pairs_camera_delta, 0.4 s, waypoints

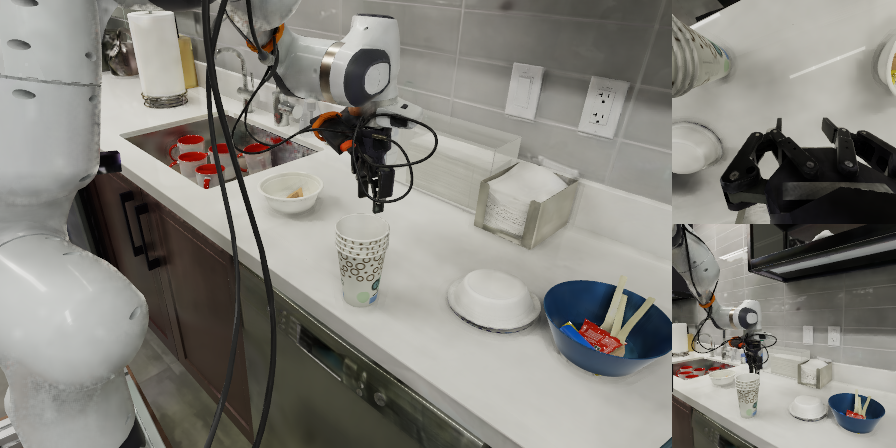R 69 -44 968, 3 85 52, -38 -47 79, 66. Camera 539, 0 -87 -50

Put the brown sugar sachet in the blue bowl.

position x=-125 y=-58 z=+100 rotation rx=-3.0 ry=+8.5 rz=+5.5 grip=-1
